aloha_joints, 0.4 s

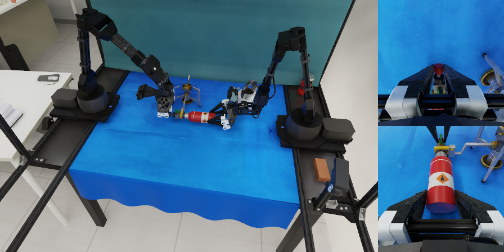R joints -7 20 62 -8 -63 0, 15 -77 33, -3 94 -35, 100 4 1, 50. L joints -4 15 28 11 49 167, 8 118 33, 15 1 -99, 99 3 15, 15. Camera -819 -128 792, 70 13 -70, 17 -99 -1
[-0.075, 0.254, 0.491, 0.192, 0.852, 2.921, 0.28, -0.115, 0.355, 1.078, -0.141, -1.098, -0.007, 0.89]

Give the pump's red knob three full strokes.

[-0.068, 0.268, 0.472, 0.186, 0.846, 2.939, 0.00, -0.115, 0.355, 1.078, -0.141, -1.098, -0.005, 0.14]
